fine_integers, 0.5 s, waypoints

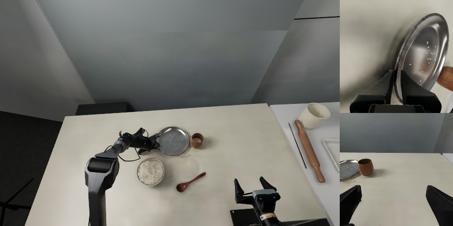R 175 -290 171, 96 2 -27, 1 -100 -2, 100. L 457 93 3, 23 -62 -75, 28 -69 66, 11. Camera -45 33 914, 63 -2 -78, -6 -100 -2
17511,-28953,17080,-24790,30,-18860,9980,45712,9268,328,23805,4539,1473,1127

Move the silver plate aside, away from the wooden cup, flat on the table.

17512,-28954,17082,-24790,29,-18861,9980,45574,9100,-245,23943,4609,1497,0
